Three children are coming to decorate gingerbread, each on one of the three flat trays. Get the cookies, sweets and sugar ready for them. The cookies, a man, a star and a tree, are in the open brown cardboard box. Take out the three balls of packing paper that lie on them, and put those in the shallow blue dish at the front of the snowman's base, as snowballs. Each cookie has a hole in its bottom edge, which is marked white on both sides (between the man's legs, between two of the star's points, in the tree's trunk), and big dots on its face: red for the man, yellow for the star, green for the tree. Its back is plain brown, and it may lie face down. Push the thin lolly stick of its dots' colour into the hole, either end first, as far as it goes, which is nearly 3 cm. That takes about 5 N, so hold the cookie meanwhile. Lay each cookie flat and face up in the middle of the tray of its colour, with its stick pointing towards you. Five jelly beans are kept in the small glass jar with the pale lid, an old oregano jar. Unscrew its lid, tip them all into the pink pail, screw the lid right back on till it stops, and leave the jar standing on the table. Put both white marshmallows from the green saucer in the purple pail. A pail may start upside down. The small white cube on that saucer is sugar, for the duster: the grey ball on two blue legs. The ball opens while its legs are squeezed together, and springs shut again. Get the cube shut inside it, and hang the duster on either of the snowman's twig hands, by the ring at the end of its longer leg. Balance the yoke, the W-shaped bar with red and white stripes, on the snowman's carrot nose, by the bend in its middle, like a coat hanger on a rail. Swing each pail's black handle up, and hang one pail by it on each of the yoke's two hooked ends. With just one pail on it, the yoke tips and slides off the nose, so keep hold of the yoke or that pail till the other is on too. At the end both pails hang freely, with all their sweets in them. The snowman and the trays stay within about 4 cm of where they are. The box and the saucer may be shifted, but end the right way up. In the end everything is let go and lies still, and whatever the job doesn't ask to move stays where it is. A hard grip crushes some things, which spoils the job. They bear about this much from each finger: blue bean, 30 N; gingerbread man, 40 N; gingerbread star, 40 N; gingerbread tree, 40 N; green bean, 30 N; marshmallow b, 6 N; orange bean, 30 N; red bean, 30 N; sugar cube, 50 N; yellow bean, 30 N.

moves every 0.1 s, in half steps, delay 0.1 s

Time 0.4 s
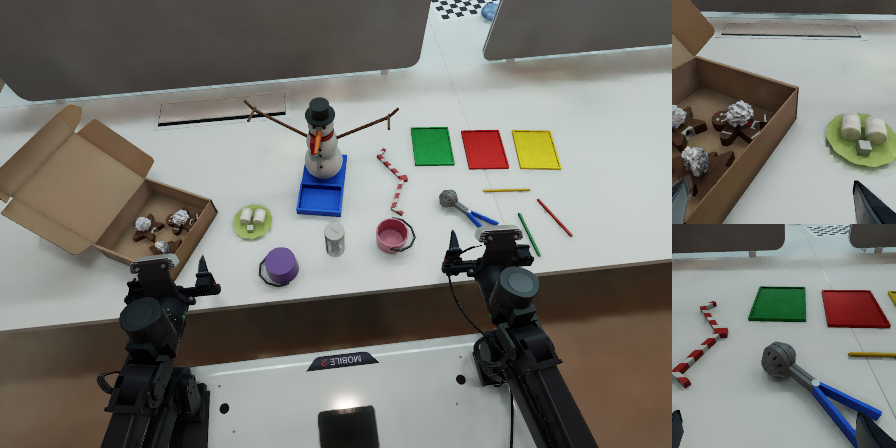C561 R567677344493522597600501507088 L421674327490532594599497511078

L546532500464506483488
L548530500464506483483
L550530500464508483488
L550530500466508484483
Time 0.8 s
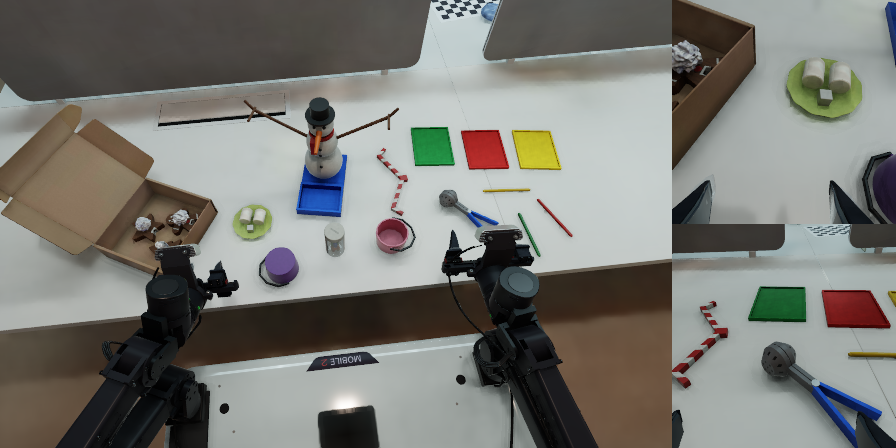C561 R567677344493522597600501507088 L432682327501557582599489507053

L555532499464508481488
L553530498464508481482
L547526498468508484487
L537518496477506487494
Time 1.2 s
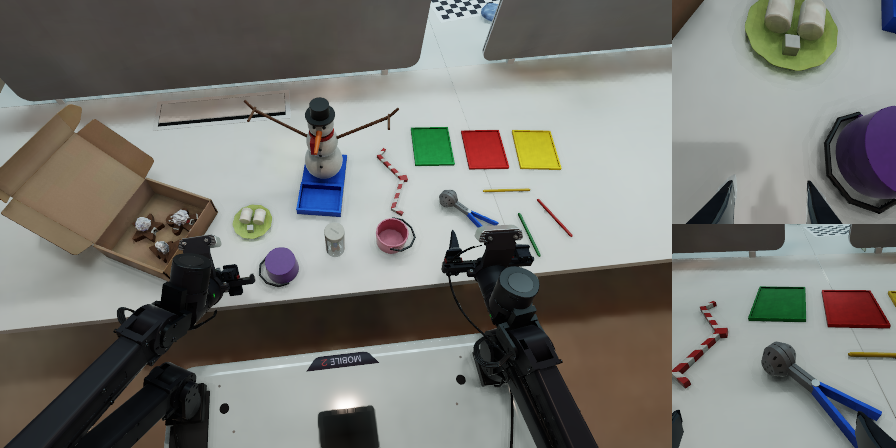C561 R567677344493522597600501507088 L441688327511575566598481505030

L531514498481506490485
L526512499483504492486
L524510499485504492493
L520508498489504495500
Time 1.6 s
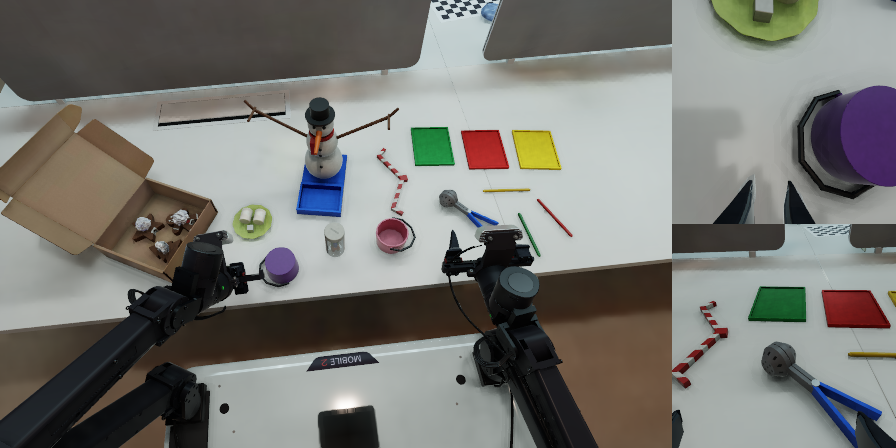C561 R567677344493522597600501507088 L446691327516580558597477505017

L519508496489504495500
L514506498493502495500
L514504498493502495500
L514504498491504495500
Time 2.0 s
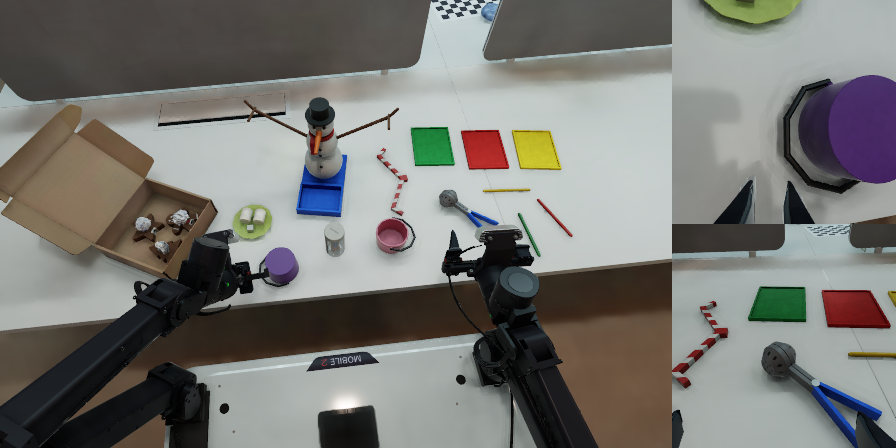C561 R567677344493522597600501507088 L448693327519583552597475505017

L514504498491504495500
L508504497494502497500
L504500499
hold
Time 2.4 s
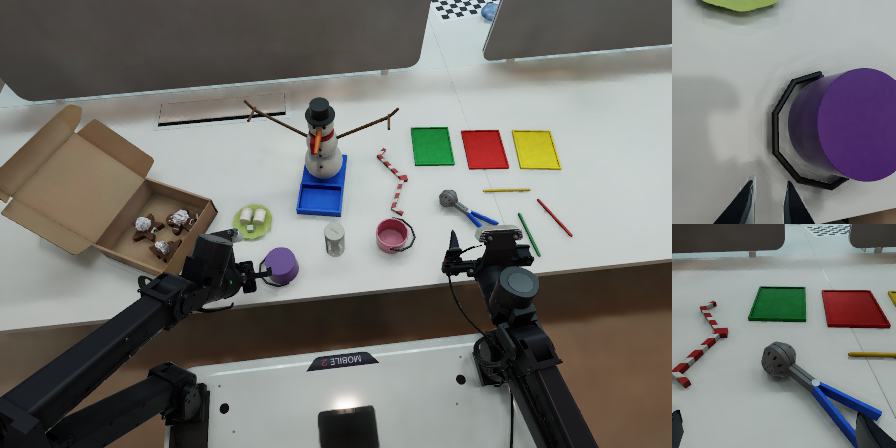C561 R567677344493522597600501507088 L450694326521585549596473505017

hold
L503506504
L505514509
L508524517
L510528519
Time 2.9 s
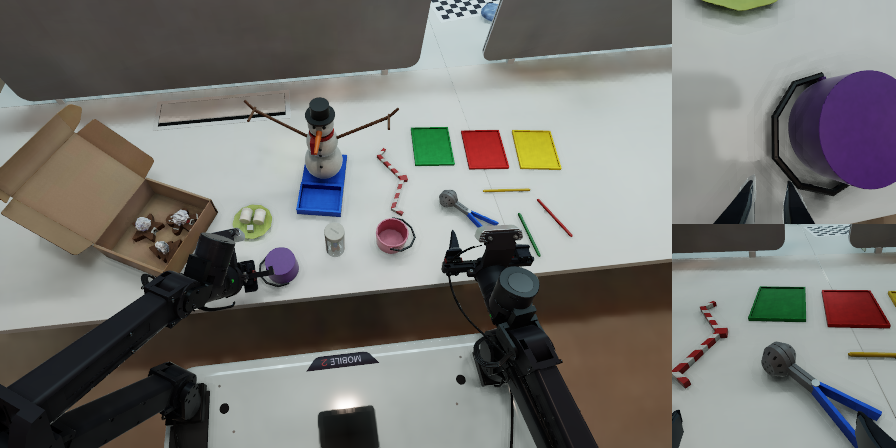C561 R567677344493522597600501507088 L451696328521585548596473505017

L510526519
L508516515
L504514513
L505512511
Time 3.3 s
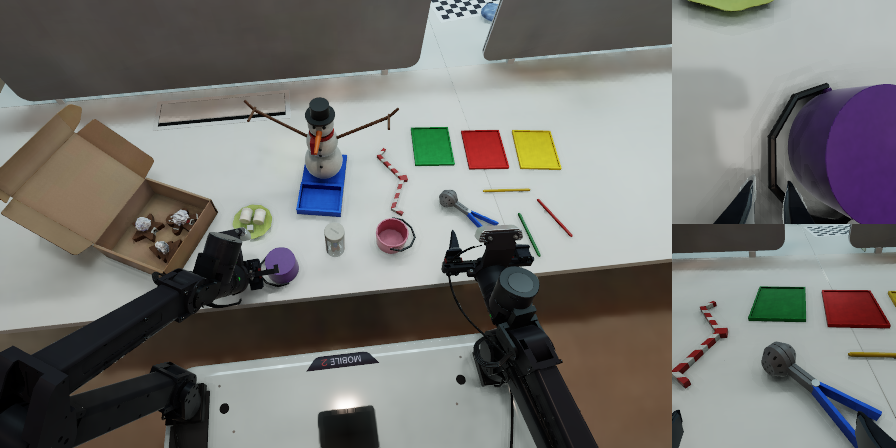C561 R567677344493522597600501507088 L452700331521585548596473505017

L505514509
L505512509
L503512506
L503510506
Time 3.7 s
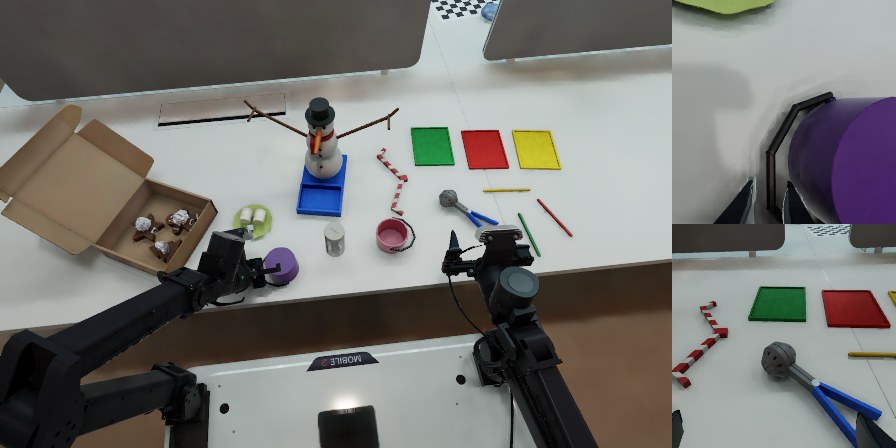C561 R567677344493522597600501507088 L452703332521585548596473505017

L503508504
L504504502
hold
L500502500500500500484
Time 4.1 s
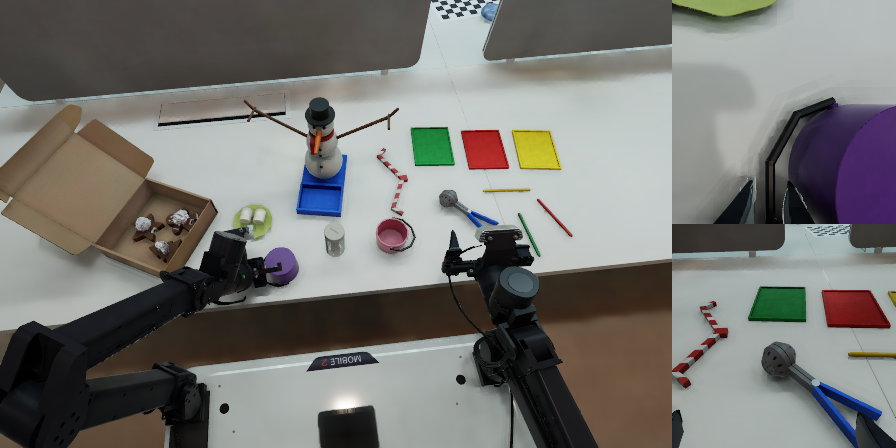C561 R567677344493522597600501507088 L453704333521585548596473505017

L502502500500500500484
hold
hold
hold
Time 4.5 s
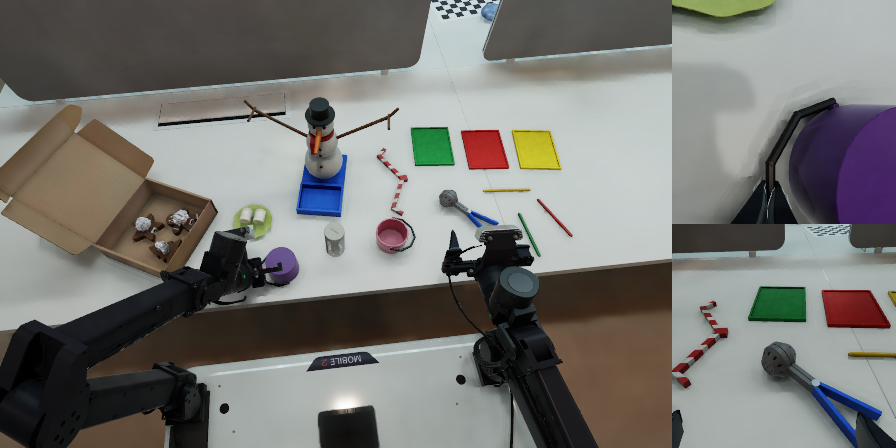C561 R567677344493522597600501507088 L453704333521585549596473505004

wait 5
L498490498498500504497
L498478498495500507497
L500456500492500515497
L502438502491500521497
L500440500489500527497
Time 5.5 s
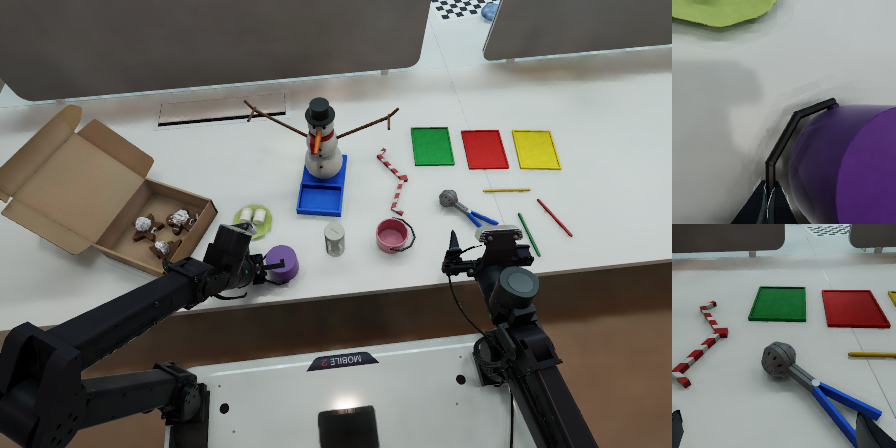C561 R567677344493522597600501507088 L454696334515588545598481505004

L495452493486498531497
L495466493483496536497
L497472496483496538497
L497476496481496538497
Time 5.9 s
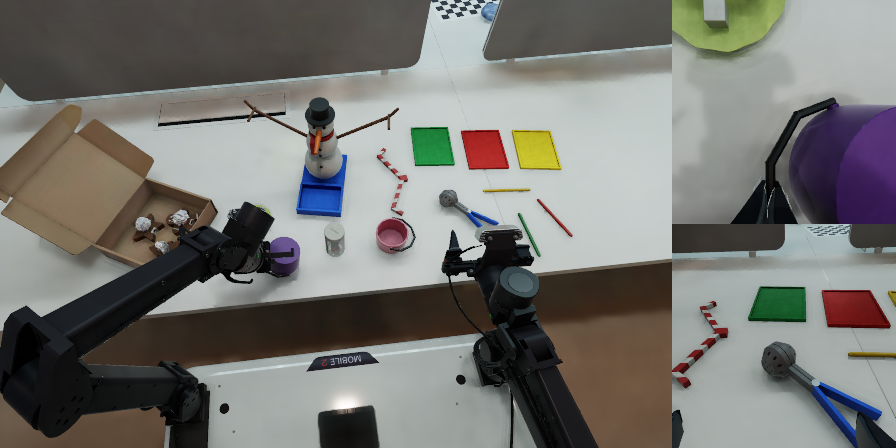C561 R567677344493522597600501507088 L455689334495593537600503505004

L497476496483498540497
L495476495483498540497
L493476495483498538497
L491480495488496529497
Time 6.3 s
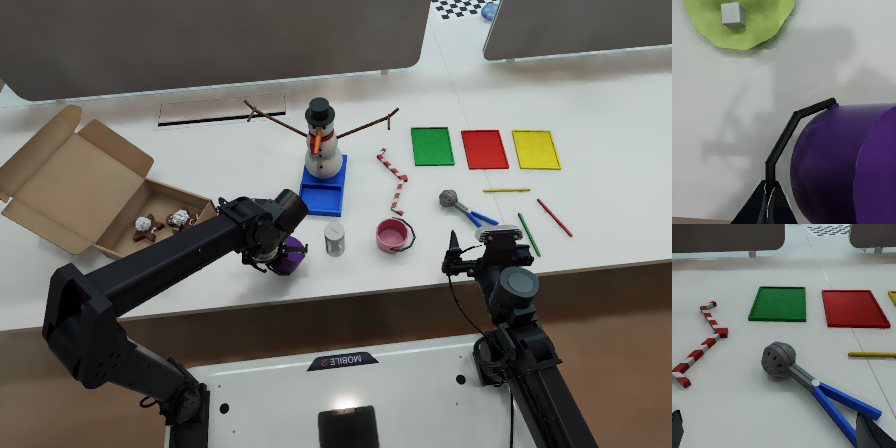C561 R567677344493522597600501507088 L457685335473593527596527503004

L489484495493498521497
L489490495497498512497
L490492499499498506497
L494492499
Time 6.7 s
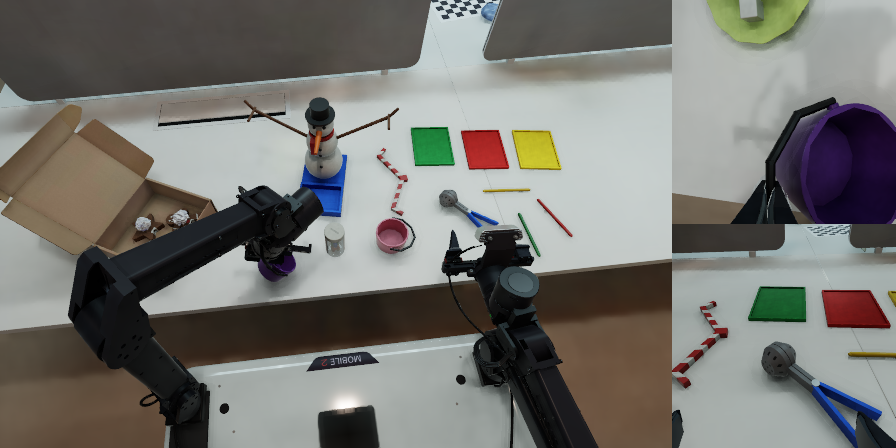C561 R567677344493522597600501507088 L456684334466591524594534503004

L494492499
L492496499502498498497
L492502499505500495497
L494510499508500481497
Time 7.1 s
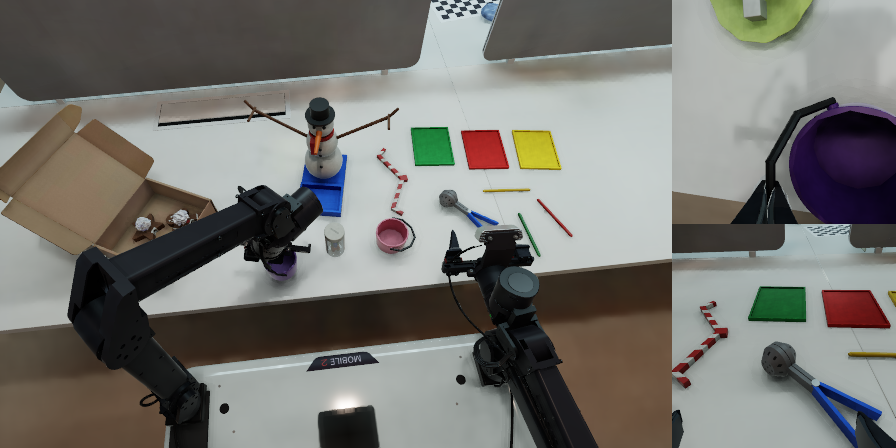C561 R567677344493522597600501507088 L455684334467591524594533504004

L496514501512500469497
L500516502515502464497
L501518504517502464497
L505518505517502464497
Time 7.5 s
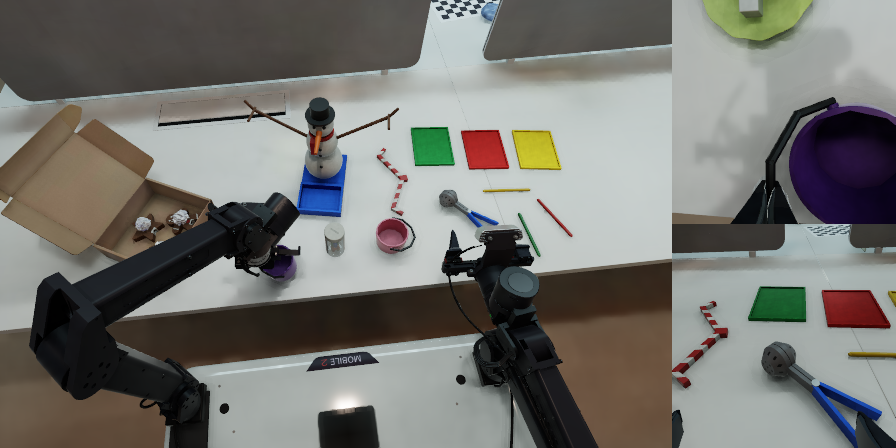C561 R567677344493522597600501507088 L453688332484594531599514507004

L505518507517502464497
L505516507516504466497
L507512507514504471497
L509506507511504477497
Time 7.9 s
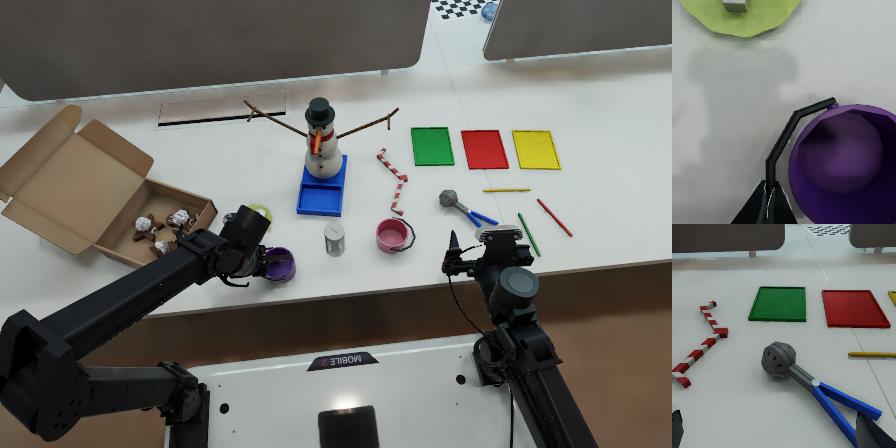C561 R567677344493522597600501507088 L452692332500592538600496508004

L509506507510502481497
L507508507510502481497
L505508507508502483497
L505506505506504487497
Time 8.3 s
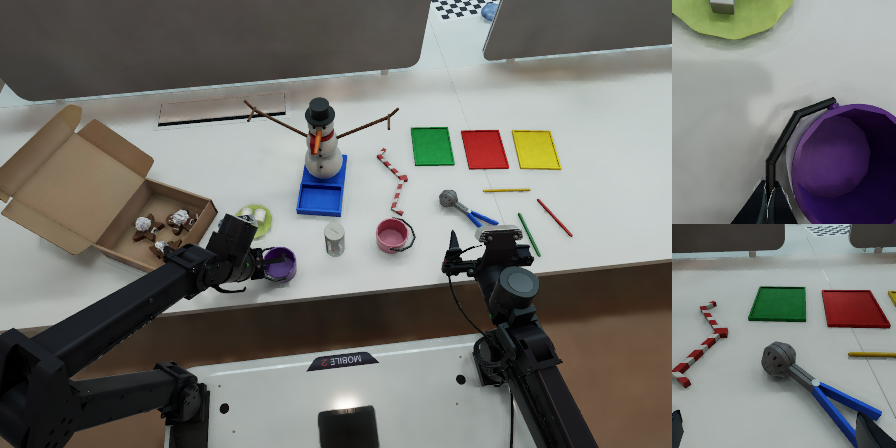C561 R567677344493522597600501507088 L453694333512589544598483507004

L506506503505504491497
L504504500503502494497
hold
hold
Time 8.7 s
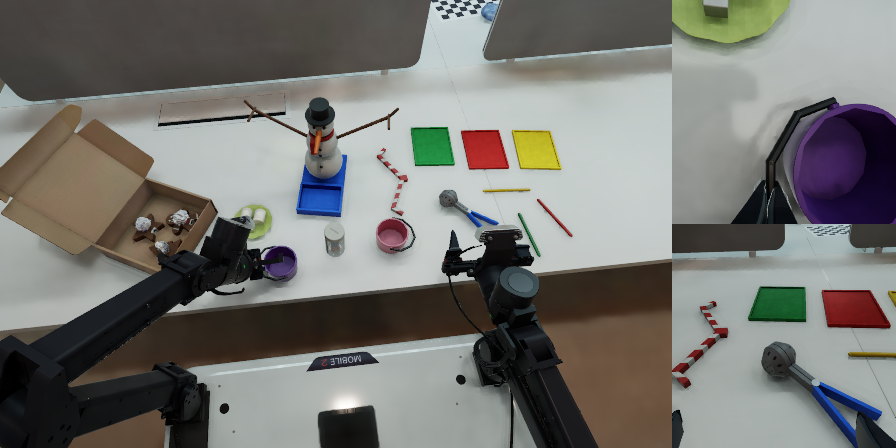C561 R567677344493522597600501507088 L453694333515588546598480506004

hold
R502502502498504504500 L502502500500502498514
R503502504495510507500 L502502500500502498512
R511500509494520517500 L501490494500502498508
R517494512493530525500 L499478492
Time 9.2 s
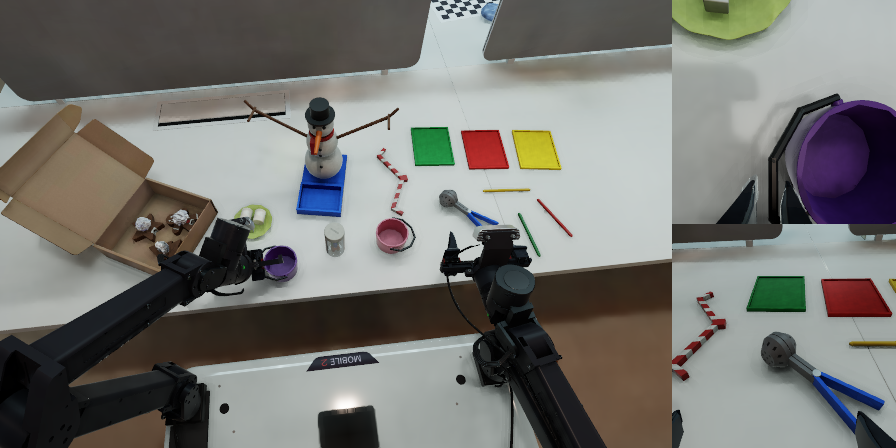C561 R567679344495527596600503504088 L453695333515588546598480506015

R518494514492534529500 L493464489500500500500
R518494514492536531500 L489456491498500502500
R518496514494536532494 L486468512495502507500
R516496514494536532494 L484486530491504511500
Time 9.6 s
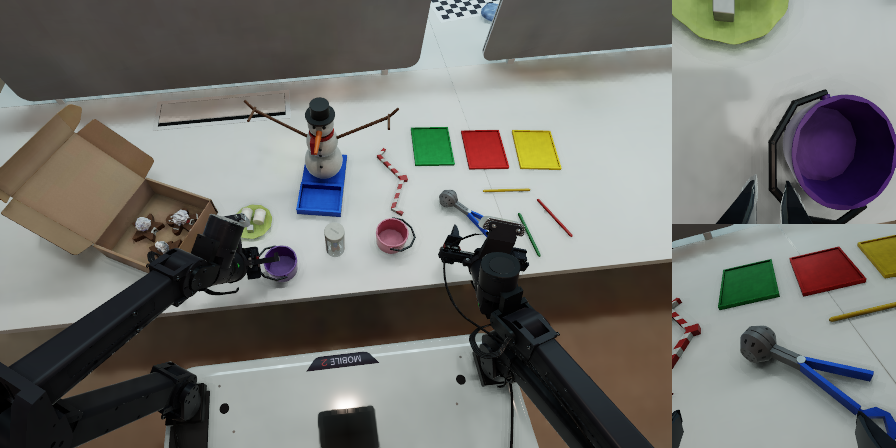C561 R570681347511537592596520481086 L451688332515588545598481506015

R517496512492536531495 L482502548490504513508
R517496512492536531500 L482510560490504513508
R519504510490536531500 L484512566490506515512
R519506510488536529500 L483510568490506515509
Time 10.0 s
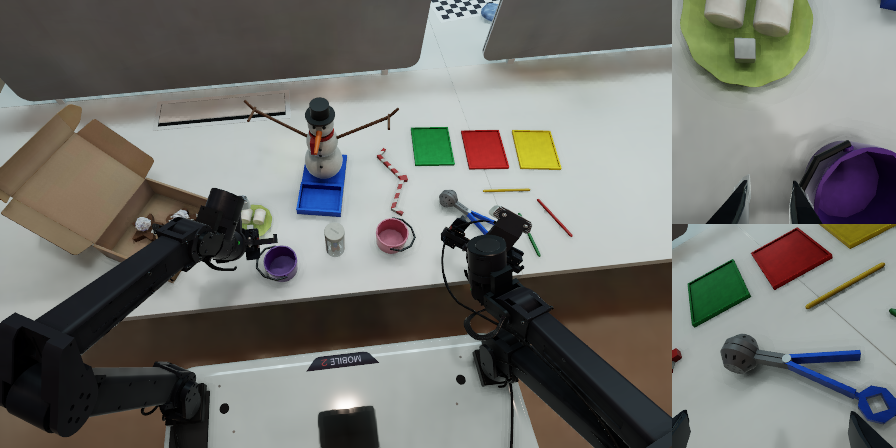C561 R572681349521547586585535460081 L448690344507592538599490505026

R517506510488534529500 L482510566490504515500
R519506508488536529500 L482512562490504515500
R517508508486534529494 L484508544493504511500
R515510508486534529494 L489504527495502507500
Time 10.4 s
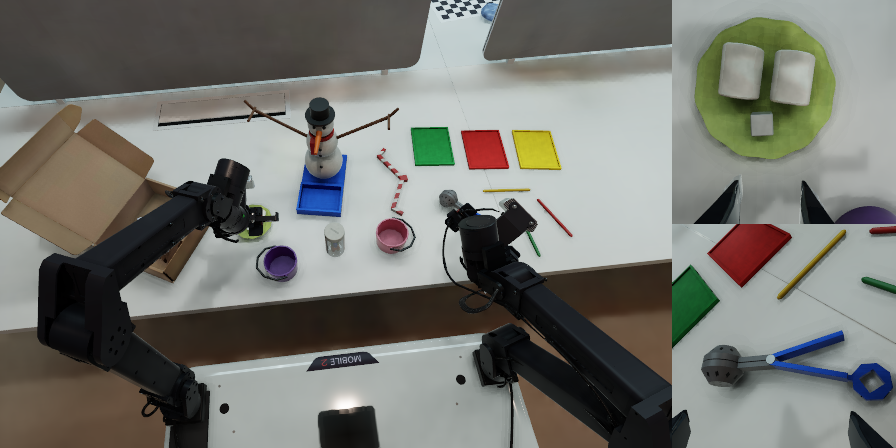C561 R574683351529557577570542442080 L445692355502594533600497504030

R513510506486532529495 L493500511497502506500
R513510506486532529500 L498498504
R513510506486532529500 L498496500
R511510505486532529500
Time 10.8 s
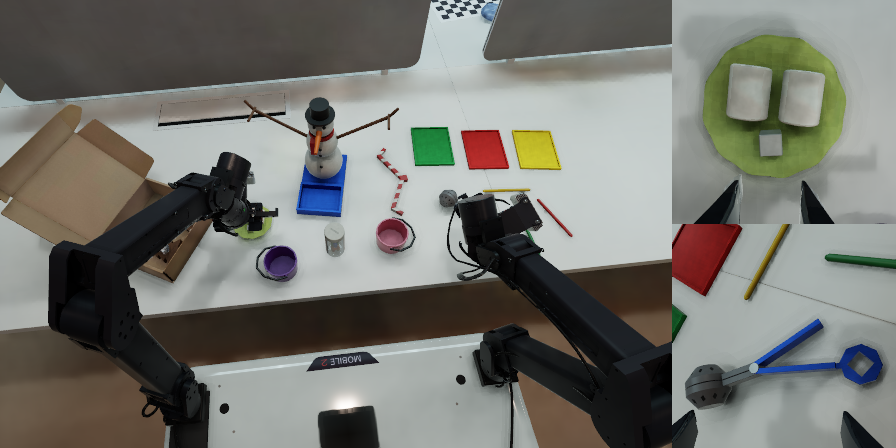C561 R577685354533571562544547424074 L444692357499595531600500503030

R511510505487532527500
R511510505487532527500
R514510504484534528494
R512510503484532528494
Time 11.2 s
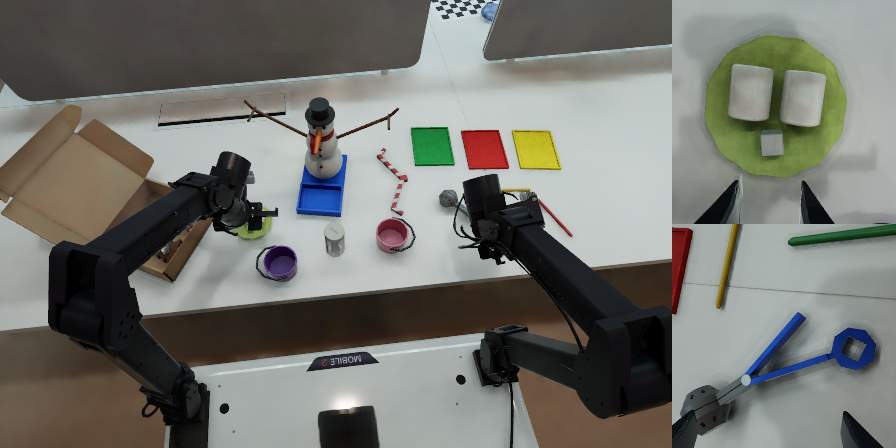C561 R579686355531580551523546414072 L444692357499595531600500503030

R512512503485532526495
R510512503485532526500
R510510501484532528500
R510508501484532528500
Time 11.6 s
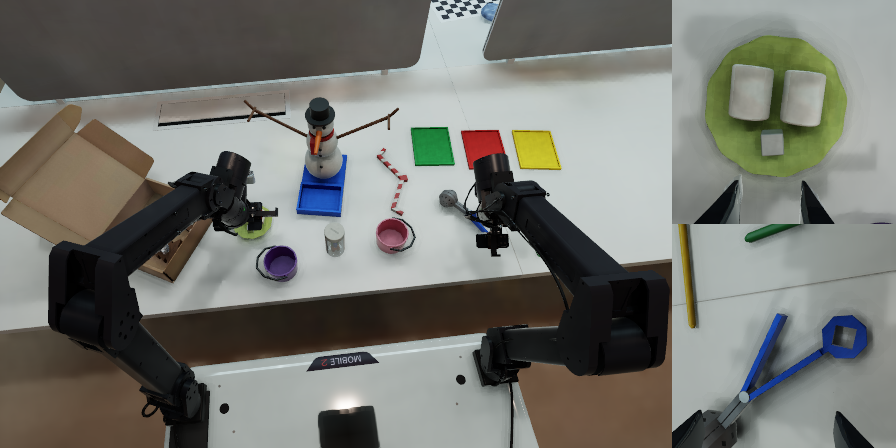C561 R581688357525590537496539408066 L444692357499595531600500503030

R510510501485532526500
R510510501483532526500
R510510501482532528490
R508508501482530528490
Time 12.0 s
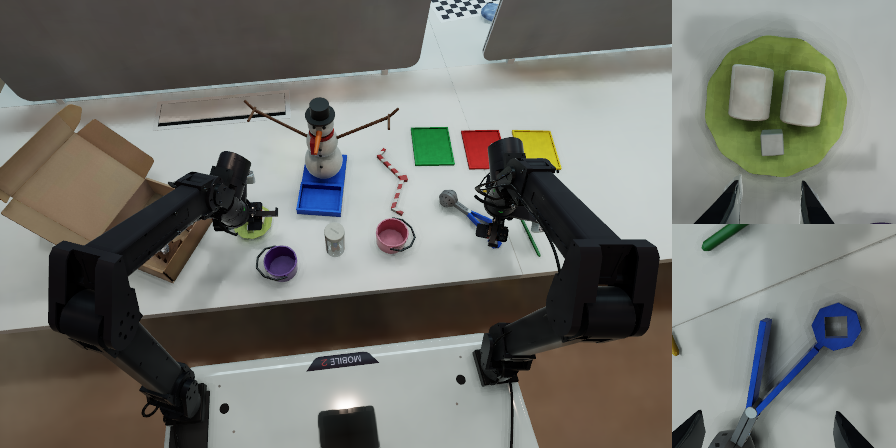C561 R583690360513597523468526409062 L444692357499595531600500502030

R506508499485530526495
R506508499485528524500
R502504496488520519500
R502504496488520519500
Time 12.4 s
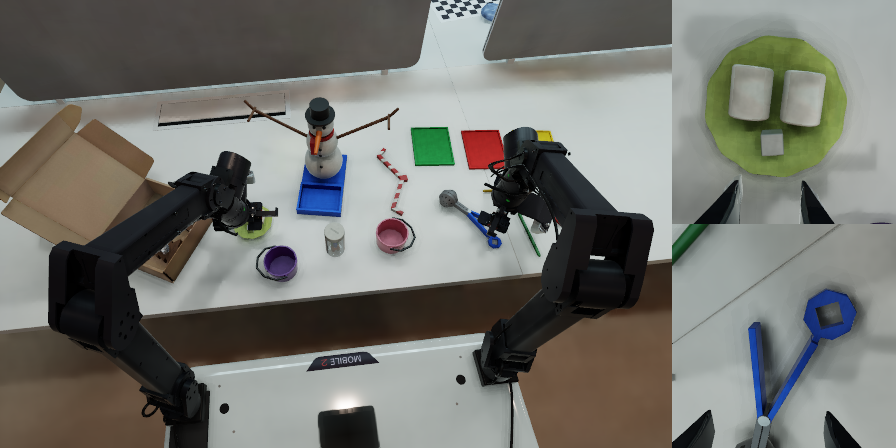C561 R584692361502599515452514414057 L444692357499595531600500502030

R504504497485524520500
R502504496488518515500
R501502492491514511500
R501500494493510509500
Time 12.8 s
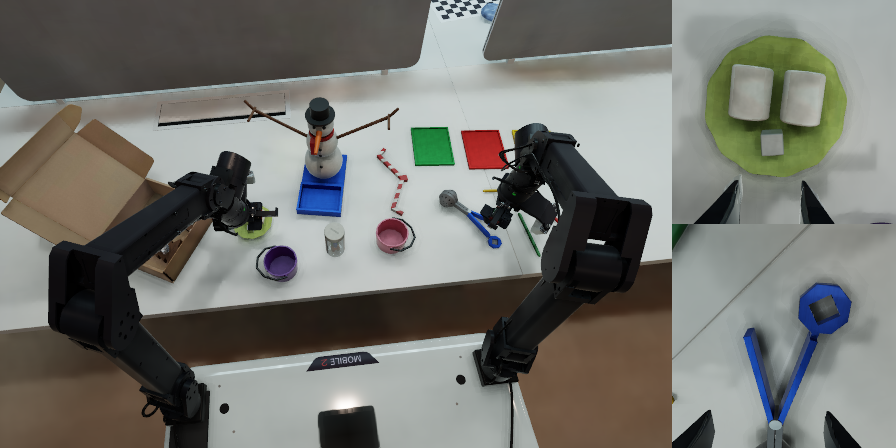C561 R586693362493599509440503420057 L444692357499595531600500502030

R499500494493508507500
R499500492496504503500
R499498490
R499498492
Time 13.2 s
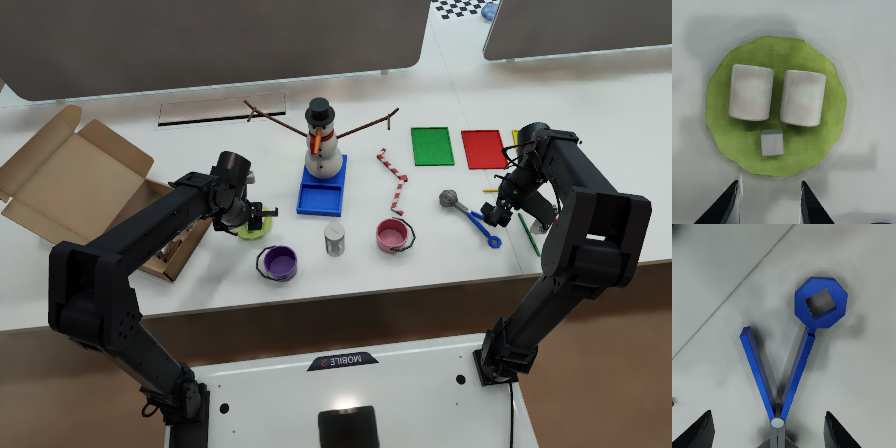C561 R585693363490599508438500422057 L444692357499595531600500502030

R499500490
R501500492
R500500496
R500498498
